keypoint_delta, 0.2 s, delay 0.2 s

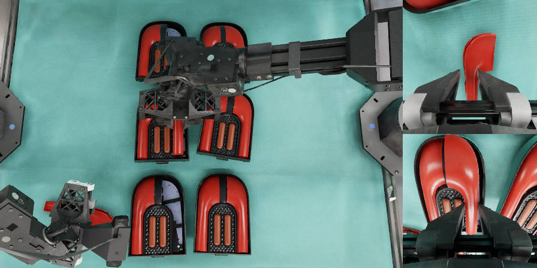R -39 721 193, -8 98 -16, 100 8 1, 19. L -225 761 10, 6 97 24, -17 25 -95, 26. Camera 791, 1 97 23, 100 -1 0

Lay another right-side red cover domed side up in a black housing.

R503508491525503501486499501 L501501504500499505498502497
